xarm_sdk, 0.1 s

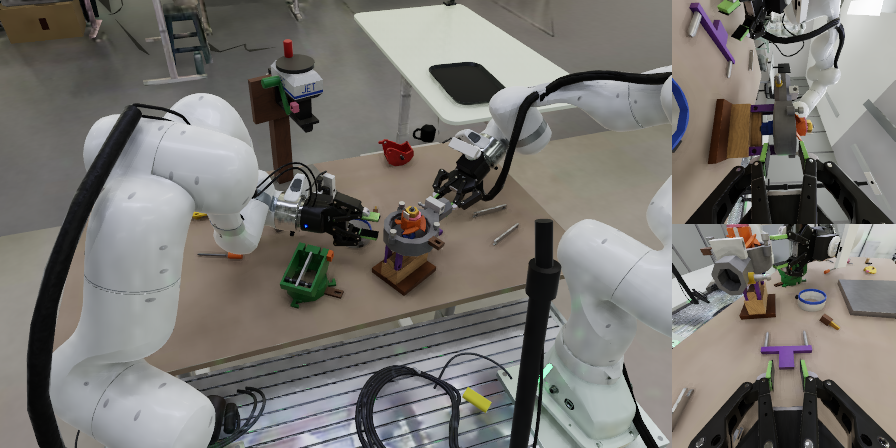R 461 -299 29, -36 79 -50, 91 41 0, 44. L 339 -72 126, -52 -85 0, 0 0 100, 49. Camera -397 231 834, 72 -21 -66, -28 -96 0
right.set_servo_cartesian([460.8, -298.5, 29.1, -179.5, -60.1, 113.9])
right.set_gripper_position(426)
left.set_servo_cartesian([339.2, -72.0, 125.6, 89.8, 0.1, -31.3])
left.set_gripper_position(480)

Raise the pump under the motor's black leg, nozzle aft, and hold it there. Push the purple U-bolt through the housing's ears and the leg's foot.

right.set_servo_cartesian([457.3, -288.7, 23.5, -179.8, -60.2, 113.9])
right.set_gripper_position(427)
left.set_servo_cartesian([333.0, -82.7, 128.0, 90.2, -0.2, -30.7])
left.set_gripper_position(479)
